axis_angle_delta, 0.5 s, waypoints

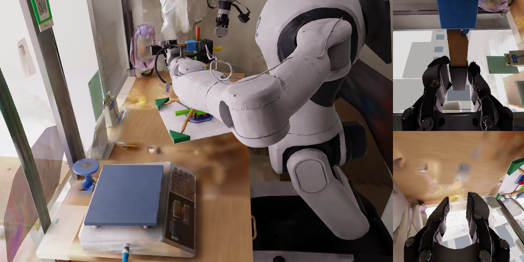R 246 -510 288, 13 31 -94, -22 94 28, 29. L 414 -15 413, 40 -91 0, 0 0 -100, 30. Camera 245 1013 825, 6 -81 -58, -100 -7 0

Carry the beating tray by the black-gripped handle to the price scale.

right position: 0.0 0.0 0.0; gripper: 3.0
left position: 1.0 19.7 1.5; rotation: 0.01 0.01 1.00 22.7; gripper: 1.2
